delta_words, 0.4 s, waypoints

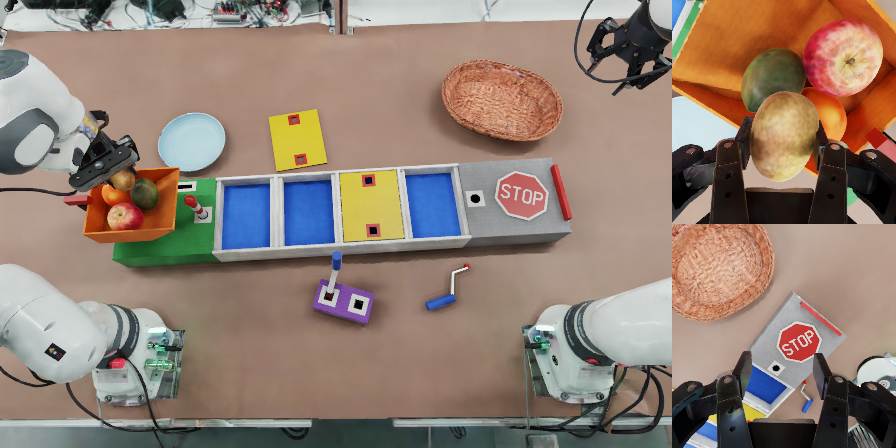R 510 645 529, 0 100 -1, 65 -1 -76, 57. L -501 798 408, -1 100 -1, -76 -2 -65, 46. Camera 1036, -2 94 34, 100 2 0

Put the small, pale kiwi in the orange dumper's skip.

R right 0 tipaway 0 open 1 L left 5 up 1 near 3 cw 2 tipright 1 open 14
